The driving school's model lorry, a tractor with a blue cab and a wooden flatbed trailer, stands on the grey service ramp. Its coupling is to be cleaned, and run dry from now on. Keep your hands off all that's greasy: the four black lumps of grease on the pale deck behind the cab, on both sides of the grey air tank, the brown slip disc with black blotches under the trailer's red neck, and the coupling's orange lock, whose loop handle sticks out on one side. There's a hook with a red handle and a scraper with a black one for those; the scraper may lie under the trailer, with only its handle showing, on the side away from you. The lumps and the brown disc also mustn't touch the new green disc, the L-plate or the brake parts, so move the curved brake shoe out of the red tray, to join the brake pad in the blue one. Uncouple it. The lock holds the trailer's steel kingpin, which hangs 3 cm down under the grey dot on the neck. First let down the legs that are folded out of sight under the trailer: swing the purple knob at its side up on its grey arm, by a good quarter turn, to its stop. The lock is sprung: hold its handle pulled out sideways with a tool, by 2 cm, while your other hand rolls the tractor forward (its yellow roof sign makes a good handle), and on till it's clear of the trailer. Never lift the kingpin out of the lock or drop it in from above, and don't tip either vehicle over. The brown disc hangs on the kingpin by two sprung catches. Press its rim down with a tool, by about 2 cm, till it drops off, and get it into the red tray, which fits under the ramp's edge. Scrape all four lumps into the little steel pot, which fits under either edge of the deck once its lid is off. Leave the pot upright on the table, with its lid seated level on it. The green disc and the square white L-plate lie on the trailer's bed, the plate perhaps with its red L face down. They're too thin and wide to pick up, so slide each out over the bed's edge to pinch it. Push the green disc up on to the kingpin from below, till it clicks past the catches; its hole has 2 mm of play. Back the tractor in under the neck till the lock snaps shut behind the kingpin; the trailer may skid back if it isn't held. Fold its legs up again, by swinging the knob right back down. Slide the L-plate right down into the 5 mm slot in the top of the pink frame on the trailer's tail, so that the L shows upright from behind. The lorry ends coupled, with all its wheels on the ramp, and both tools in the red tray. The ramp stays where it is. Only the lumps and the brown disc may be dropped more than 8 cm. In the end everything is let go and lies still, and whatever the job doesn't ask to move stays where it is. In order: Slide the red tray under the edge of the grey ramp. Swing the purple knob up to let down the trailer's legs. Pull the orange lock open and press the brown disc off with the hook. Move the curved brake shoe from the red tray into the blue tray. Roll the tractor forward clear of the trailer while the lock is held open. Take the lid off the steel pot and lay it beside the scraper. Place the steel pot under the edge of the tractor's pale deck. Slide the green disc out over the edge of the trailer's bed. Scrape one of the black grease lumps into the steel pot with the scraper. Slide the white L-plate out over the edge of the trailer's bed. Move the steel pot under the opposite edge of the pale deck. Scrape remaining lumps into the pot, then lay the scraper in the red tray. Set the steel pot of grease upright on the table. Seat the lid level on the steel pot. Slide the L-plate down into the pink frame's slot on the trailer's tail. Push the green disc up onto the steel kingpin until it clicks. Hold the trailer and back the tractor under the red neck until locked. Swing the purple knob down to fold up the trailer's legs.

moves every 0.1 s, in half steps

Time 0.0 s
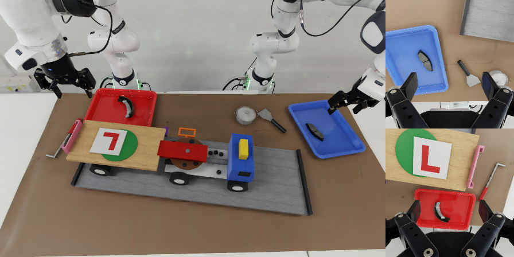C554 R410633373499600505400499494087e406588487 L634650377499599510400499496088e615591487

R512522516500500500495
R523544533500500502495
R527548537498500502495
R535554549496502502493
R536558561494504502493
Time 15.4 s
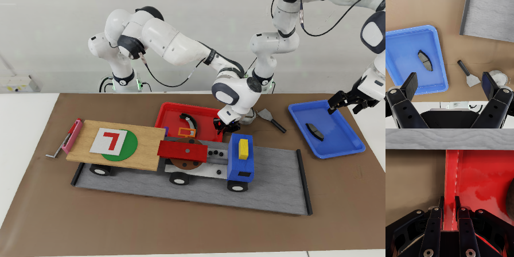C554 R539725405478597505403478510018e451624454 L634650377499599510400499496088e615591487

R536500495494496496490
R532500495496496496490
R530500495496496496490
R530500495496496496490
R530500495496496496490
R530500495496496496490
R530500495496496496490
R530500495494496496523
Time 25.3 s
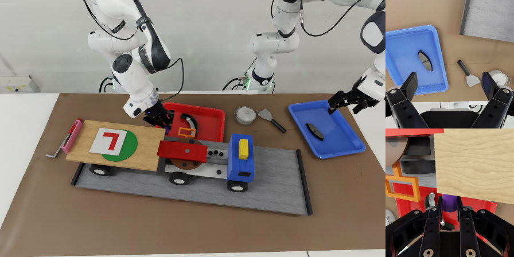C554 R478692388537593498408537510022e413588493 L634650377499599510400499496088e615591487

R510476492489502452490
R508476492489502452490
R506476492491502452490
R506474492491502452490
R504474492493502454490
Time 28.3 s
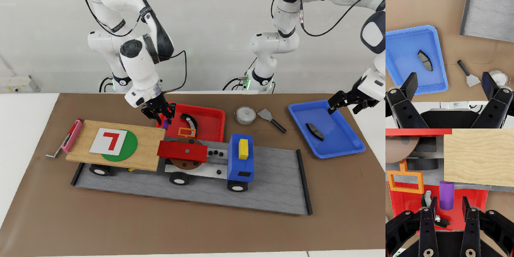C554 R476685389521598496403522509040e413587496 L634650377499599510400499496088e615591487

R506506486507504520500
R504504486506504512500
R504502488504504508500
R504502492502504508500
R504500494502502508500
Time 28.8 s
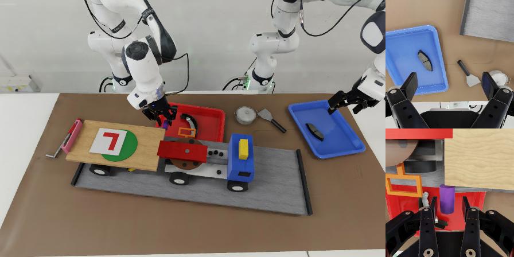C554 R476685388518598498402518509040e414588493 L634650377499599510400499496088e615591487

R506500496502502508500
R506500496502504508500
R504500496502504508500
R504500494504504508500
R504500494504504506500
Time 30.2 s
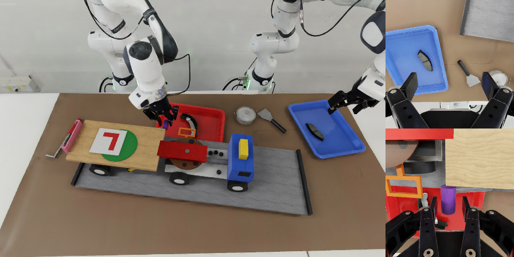C554 R477686388515599498402515511040e414588492 L634650377499599510400499496088e615591487

hold
hold
hold
hold
R500500500500500500460
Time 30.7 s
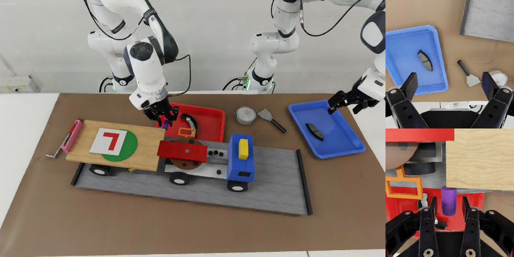C554 R477685388514599498402514511040e414588492 L634650377499599510400499496088e615591487

R502500500500500500460
R500500500500500500461
R500500500500500500476
R500500500500500500478
R500500500500500500478
R500500500500500500478
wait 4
R498496500500500490490
R498492500499500482490
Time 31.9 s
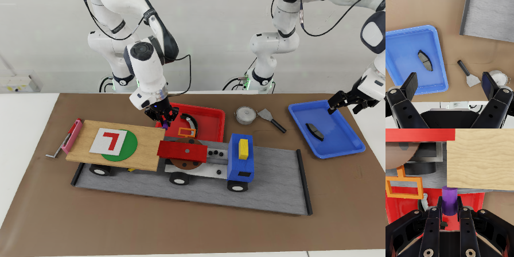C554 R477685388514599498402514511023e414588491 L634650377499599510400499496088e615591487

R496484502497500466490
R492476502493500452490
R490472502490500444490
R488470502486502444490
R484470502484504443490
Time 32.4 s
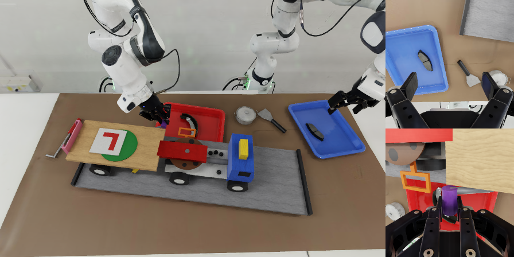C554 R476682388542591500410541511023e412587496 L634650377499599510400499496088e615591487

R482472501484504443490
R480472501484504443490
R478474503484506445490
R476476503486506446490
R476476503486506446490
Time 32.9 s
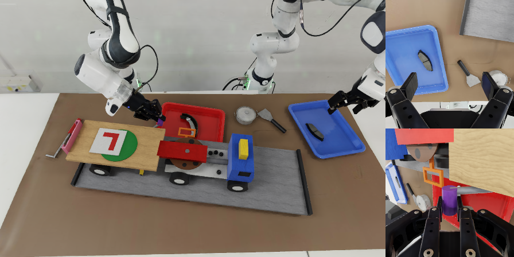C554 R474678388568574497427568509023e409587500 L634650377499599510400499496088e615591487

R476480503487506450490
R476482503487506454490
R480486503489506464490
R482490503491506470490
R484490502491506476490
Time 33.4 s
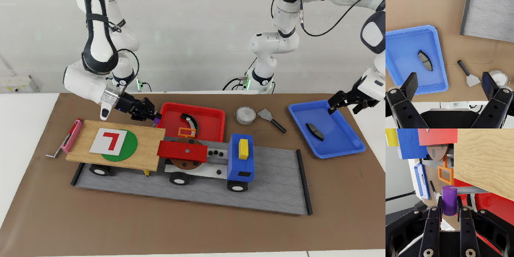C554 R471675388585553494448585507023e407586499 L634650377499599510400499496088e615591487

R488492502493504482490
R490494502492504488490
R490496502494504490490
R492496502494504492490
R492496502494504492490
R492496502494506492490
R492496502494506492490
R492496502494506492490
R492496502494506492490
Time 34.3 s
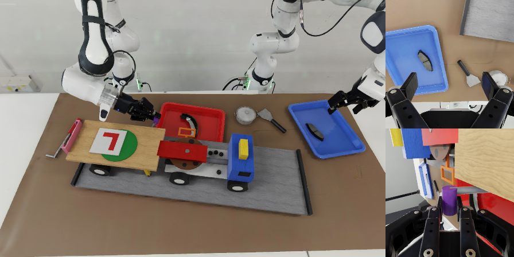C554 R470675388586550493451587506023e407586498 L634650377499599510400499496088e615591487

R492496502494506492490
R492496502494504494490
R494498502496504498490
R494498502
R494498502
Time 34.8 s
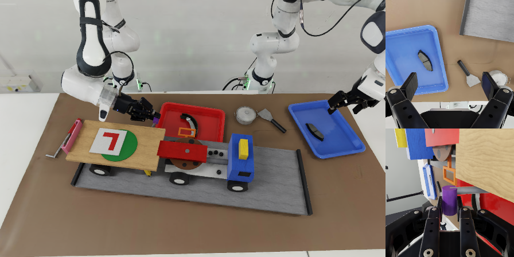C554 R470675388588546492454589506023e406586498 L634650377499599510400499496088e615591487

R494498502
R494498502496502502518
R494496502496502502518
R494496502496502502518 L474512507
R498496502498500500510 L447526516502498498500
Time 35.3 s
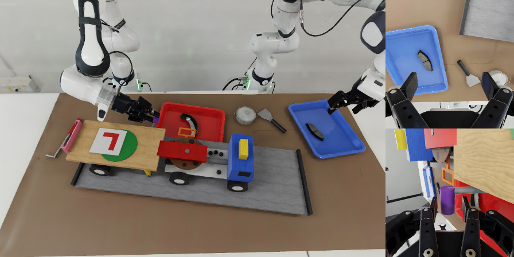C554 R469675388588546490454589506041e406586499 L633650377499599511400499497088e614591487

R504496504 L439530518
R500482506 L425538524502496496500
R494468506 L423538532504494496500
R486454508 L419540538504494494500
R488456510 L437532534502494494500
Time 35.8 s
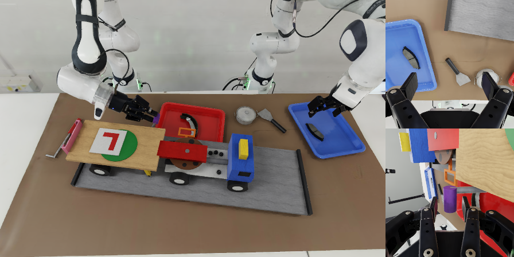C554 R466672387589545488455589505040e405586501 L619657379499599515400500495088e612591488

R478454513500496506500 L437532532502494492494
R467456517504494512500 L437534534504492492494
R459452519506494514500 L429538536506492490495
R465458517506494512500 L443532530504494490500
R451478517505494518500 L441534528502494490500
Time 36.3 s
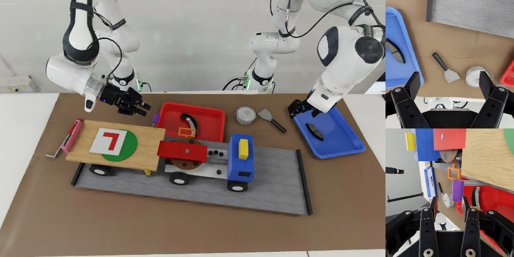C554 R460665389587548488452588503040e404586507 L605664383501598520400502492082e610590489

R437504520507492526500 L439536528502494490500
R423518524507492532500 L431540530504492490500
R437514518507494526500 L445534526502494490500
R437518518507494526500 L443536524502494490500
R433526522509496528500 L439538524502492490500
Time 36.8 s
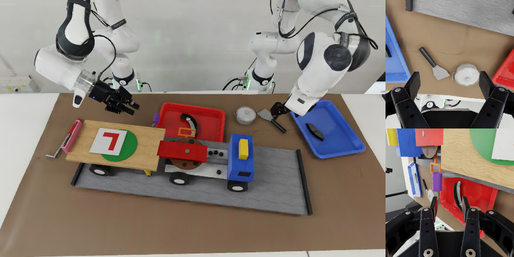C554 R447669392579560491440580502040e404586510 L592670388503597523401506489082e608590490

R425534524509496530500 L431544526502492490500
R439526520507496524500 L443538520500494492500
R435530524507498524505 L439540518500494492494
R431536528509498528505 L437544518500492492495
R421542532509500530505 L427548522500490494495
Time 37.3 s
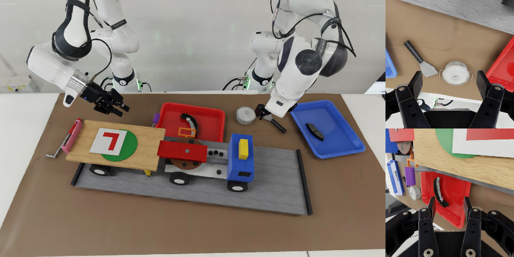C554 R435676395570571494429571503045e404586510 L580675392506597525402509485076e606591490

R437532526507500526500 L439542516498492494500
R435534524507502526500 L437542520498492496500
R429538524507502530500 L433542522496492496500
R419542526507504534500 L423546526496490496500
R433532520507504528500 L435540522496492498500
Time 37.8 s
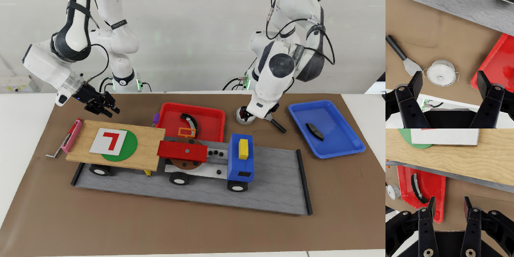C554 R422684398560580496420560504045e404586511 L567682396507597524402512482076e603591489

R431532522507504528500 L431542524496492500500
R425534524507506530500 L429544524494490500500
R415540526507506534500 L421546528494490500500
R431532522507506528500 L433540524494490502500
R431532522507506528500 L429540526494490502495
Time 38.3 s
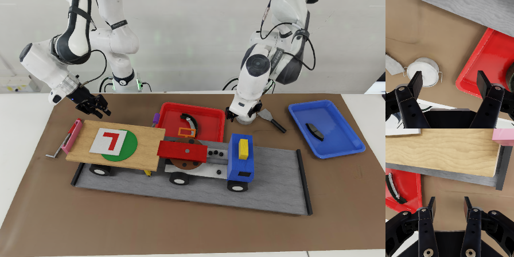C554 R410691402548587497413548508045e405587512 L554689400508598520403512478076e601591490

R425532522507506530500 L427542528492490504495
R415536524509506534500 L419546532490490504500
R431528520507506528500 L431540528492492504500
R429528520507508528500 L429540532492490504500
R423530520509508530500 L427540530492490504500
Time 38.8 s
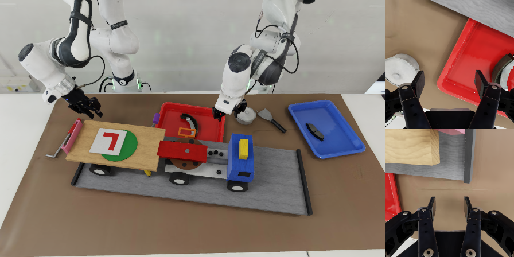C554 R397697406536593499407536511045e405587512 L541695404506599514404509474072e599591491

R413534521509508534500 L421544532490490504500
R429528518507506528500 L435540528492492504500
R428528516507506528500 L433542528492492504500
R421532518509506530500 L431542528490492504500
R411536517511508532500 L423546528488492504500
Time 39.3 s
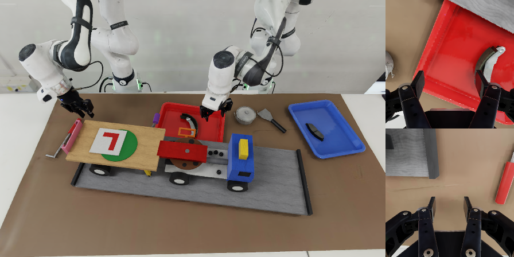C554 R384703410523597501404522516045e406587511 L528701409502600509405504470072e597591491

R428530512509506526500 L439540524490492502500
R426532510509506524500 L439542524490494500500
R424532510509506524500 L441540520490494500500
R424532508509506524500 L439540518490494500500
R430530506509504520500 L443536518492494500500
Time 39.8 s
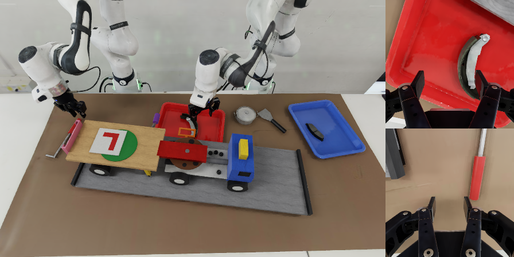C554 R372708414512599503403511519045e406586509 L515707414500600503406501466072e594593489

R444524502507504518500 L458532513494496500500
R450520501508504516500 L466526509
R456516499506502514500 L472522503
R460514499506502514500 L472518501
R462512497506502512500 L472516501
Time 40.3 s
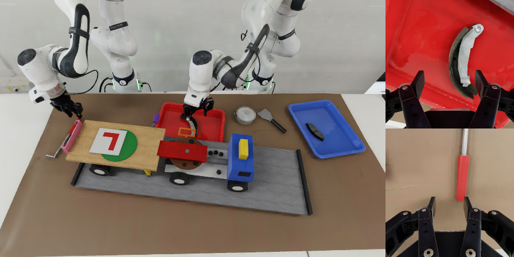C554 R366711416508600505402507520045e405586507 L510710417500600502406501466072e592594487

R464512497504502512500 L472516499496496500500
R464512497504502512500 L472514499
R464512497504502512500 L472514499
R466512497506502510500 L474514497
R470508495506502510500 L478512495
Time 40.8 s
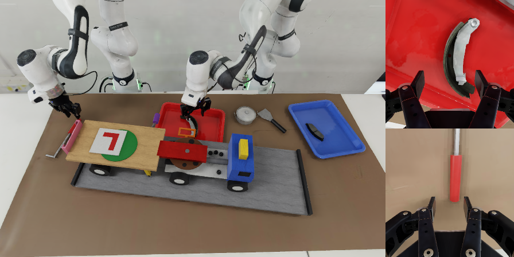C554 R364713417506600505402505521045e405586506 L507712418500600501406500465072e591594486

R474506493506502510500 L482510493
R476504491504500510500 L486508492
R478504491504500508500 L488506492
R478504491504500508500 L488504496
R480504491504502508500 L490504496
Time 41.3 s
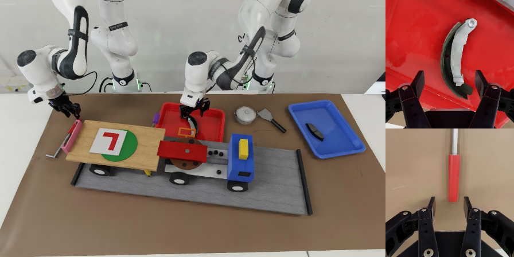C554 R363713417506600505402504521045e405586506 L506712418500600501406500465072e590595485

R480504491504500508500 L492504496
R480504491504500508500 L492504496
R480504491504500508500 L492504498
R480504491504500508500 L492504498
R480504491504500508500 L492504498
R482502491504502506500 L492504496
R486500492504502504500 L494504496
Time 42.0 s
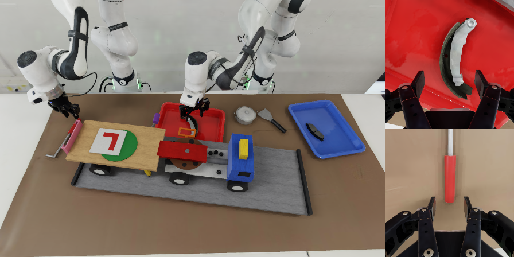C554 R361714417503600506402502521045e404586505 L506712418500600501406500465072e590595485

R492498492 L494502498
R496498494 L494502498
R498498494 L494502498
R498496496 L496502498
R498496496 L496502498
R498496496 L496502498
R498496496 L496502498
R498496496 L496502498
